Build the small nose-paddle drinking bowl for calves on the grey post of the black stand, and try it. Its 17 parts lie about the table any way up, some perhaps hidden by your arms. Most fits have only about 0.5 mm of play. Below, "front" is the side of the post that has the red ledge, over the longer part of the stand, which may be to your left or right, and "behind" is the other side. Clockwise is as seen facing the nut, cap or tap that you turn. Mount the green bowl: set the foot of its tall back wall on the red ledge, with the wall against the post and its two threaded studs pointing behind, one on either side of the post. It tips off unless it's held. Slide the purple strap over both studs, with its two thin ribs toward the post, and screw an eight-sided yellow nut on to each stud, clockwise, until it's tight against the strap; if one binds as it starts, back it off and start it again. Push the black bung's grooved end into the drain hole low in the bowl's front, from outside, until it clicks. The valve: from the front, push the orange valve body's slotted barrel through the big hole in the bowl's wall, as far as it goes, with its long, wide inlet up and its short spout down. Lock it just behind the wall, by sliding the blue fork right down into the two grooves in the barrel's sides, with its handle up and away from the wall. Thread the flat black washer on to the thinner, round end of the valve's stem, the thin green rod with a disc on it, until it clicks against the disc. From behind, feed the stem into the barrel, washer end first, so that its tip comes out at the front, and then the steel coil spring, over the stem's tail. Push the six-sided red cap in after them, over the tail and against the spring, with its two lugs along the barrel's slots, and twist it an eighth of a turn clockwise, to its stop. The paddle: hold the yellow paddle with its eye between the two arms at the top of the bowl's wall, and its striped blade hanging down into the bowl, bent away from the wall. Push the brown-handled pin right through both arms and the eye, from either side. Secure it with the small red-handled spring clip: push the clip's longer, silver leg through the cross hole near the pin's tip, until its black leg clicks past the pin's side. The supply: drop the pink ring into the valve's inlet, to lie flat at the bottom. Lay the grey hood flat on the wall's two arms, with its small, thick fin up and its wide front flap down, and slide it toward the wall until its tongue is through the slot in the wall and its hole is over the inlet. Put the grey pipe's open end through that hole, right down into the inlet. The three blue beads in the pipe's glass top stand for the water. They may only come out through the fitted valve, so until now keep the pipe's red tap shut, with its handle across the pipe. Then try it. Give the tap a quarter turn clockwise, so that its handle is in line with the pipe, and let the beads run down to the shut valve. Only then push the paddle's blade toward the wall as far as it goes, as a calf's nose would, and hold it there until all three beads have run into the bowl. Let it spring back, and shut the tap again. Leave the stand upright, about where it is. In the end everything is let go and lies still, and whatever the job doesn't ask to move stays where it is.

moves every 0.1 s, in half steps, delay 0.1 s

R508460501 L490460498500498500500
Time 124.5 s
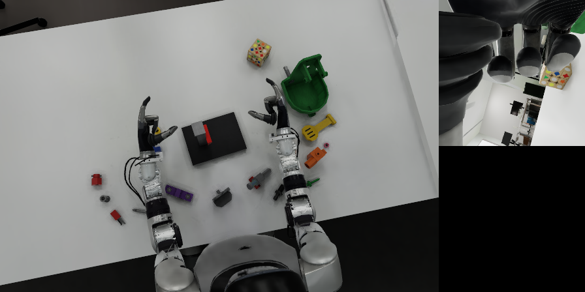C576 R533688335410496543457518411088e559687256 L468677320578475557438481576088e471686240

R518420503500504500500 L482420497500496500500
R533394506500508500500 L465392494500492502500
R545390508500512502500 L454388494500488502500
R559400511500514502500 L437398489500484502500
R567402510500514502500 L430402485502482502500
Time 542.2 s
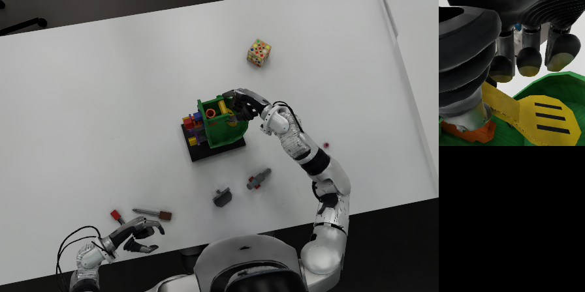C576 R508669318420554474530499405021e571663271 L467688239588528462537509592028e442653202

L472524499520494546500
L473522503520494548500e506474479
L474520508520494548500
L477518516521494551500
L479518525523496551500
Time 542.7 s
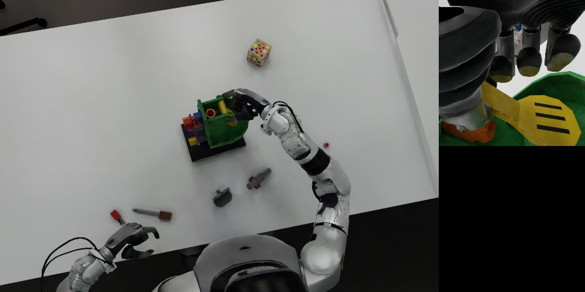C576 R508669318420554474530499405021e571663271 L463695236575559470529511595028e443647197

L482516531524496549500
L484516532522494549500
L488514534522494549500
L492514535519494550500
L495512540519494550500
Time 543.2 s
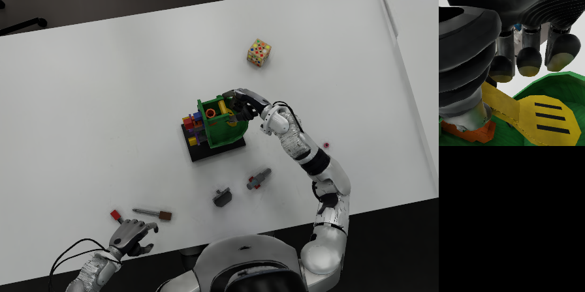C576 R508669318420554474530499405021e571663271 L462700240550585481524507597028e447646190

L499512540518494548500
L503512541516494546500
L505512538513494541500
L505510529510496532500
L504508523506496525500
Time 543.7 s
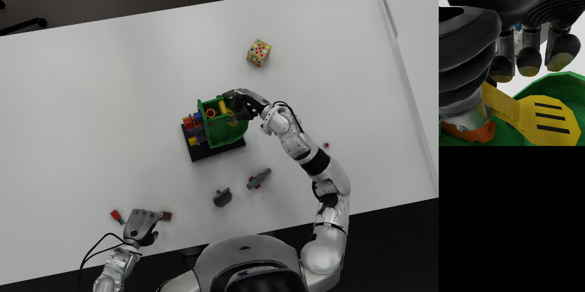C576 R508669318420554474530499405021e571663271 L464703248521598493520503598028e449649186

L503508519505496519500
L503506517503496515500
L502506513503496515500
L502506513503498515500
L504506513503498515500
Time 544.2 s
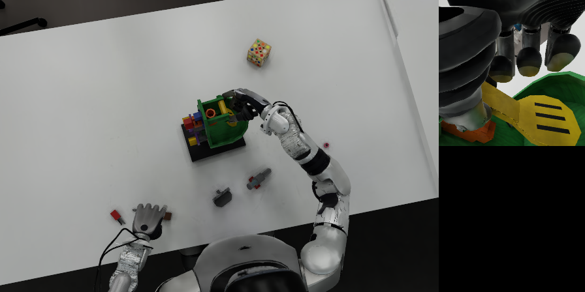C576 R508669318420554474530499405021e571663271 L466704252508600497518502598028e448653188

L502504511502498511500
L501504506501498506500
Le505510497
hold
hold
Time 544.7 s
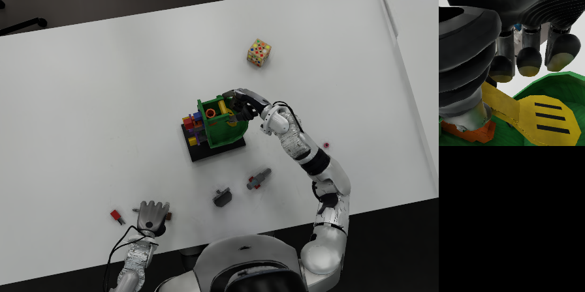C576 R508669318420554474530499405021e571663271 L467705254503600498517501598028e448656189

L494498501
L494498501
L496498501
hold
hold
